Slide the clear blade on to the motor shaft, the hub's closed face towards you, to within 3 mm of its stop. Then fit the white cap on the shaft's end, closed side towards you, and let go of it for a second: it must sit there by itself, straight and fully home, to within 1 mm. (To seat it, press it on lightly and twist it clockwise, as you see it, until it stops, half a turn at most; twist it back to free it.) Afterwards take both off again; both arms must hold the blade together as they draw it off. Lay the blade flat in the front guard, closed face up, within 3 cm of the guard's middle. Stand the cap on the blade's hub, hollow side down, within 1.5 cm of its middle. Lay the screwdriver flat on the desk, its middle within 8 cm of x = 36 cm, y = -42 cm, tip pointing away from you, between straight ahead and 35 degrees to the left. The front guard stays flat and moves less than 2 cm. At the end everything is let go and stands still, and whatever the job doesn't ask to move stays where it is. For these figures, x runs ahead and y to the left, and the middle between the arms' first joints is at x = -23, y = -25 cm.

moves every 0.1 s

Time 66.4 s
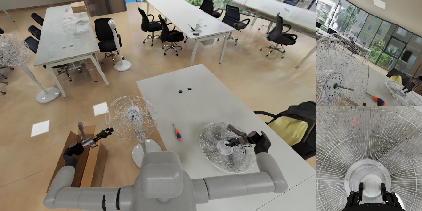C549 R640773379469590532571500570042e633682291 L411724387581500558551452428022e377694277

R501501498499500500514
hold
hold
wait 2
R503483497
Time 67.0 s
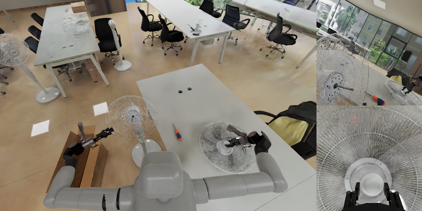C549 R640773379468590531571501570050e633681291 L411724387581500558551452428022e377694277

R508467493
R516455486
R518452482
R517460484
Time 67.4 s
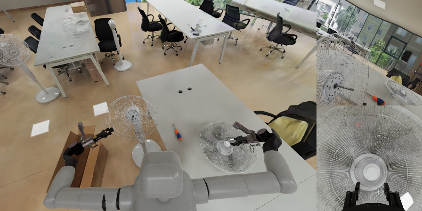C549 R645755374468589531571501570050e632668288 L411724387581500558551452428022e377694277

R513469489
R506485494e496484498
R503495498e498491501
R502501498
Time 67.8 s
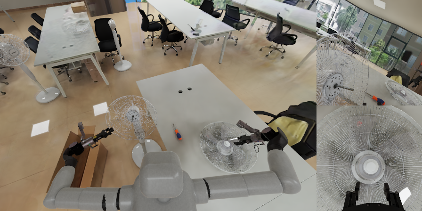C549 R647750372468590531571501570050e630663287 L411724387581500558551452428022e377694277

hold
hold
hold
hold
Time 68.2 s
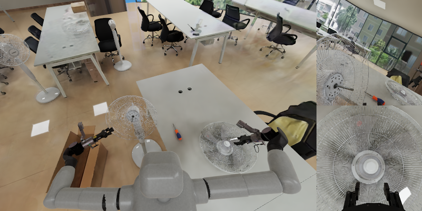C549 R647750372468590531571501570050e630663287 L411724387581500558551452428022e377694277

hold
hold
hold
hold
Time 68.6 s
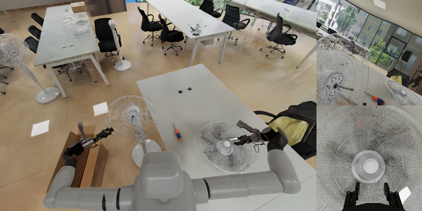C549 R647750372469590531571501570050e630662287 L411724387581500558551452428022e377694277

hold
hold
hold
hold
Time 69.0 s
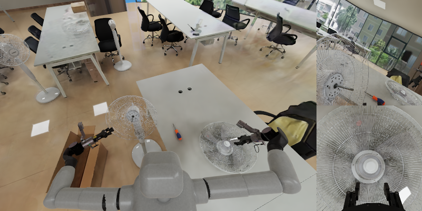C549 R647750372469590531571500570050e630662287 L411724387581500558551452428022e377694277

done
